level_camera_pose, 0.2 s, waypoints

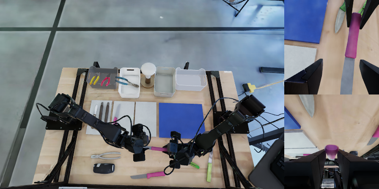R 120 948 117, -69 72 8, -11 0 -99, 21. L 25 910 144, 66 75 5, 7 1 -100, 46. Camera 1024, 0 90 43, 100 0 0
R530737279431572508489500401021 L506728286566575505507501400046

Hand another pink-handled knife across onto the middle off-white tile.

R532736278431572510485500401000 L511727283566575498495501400046
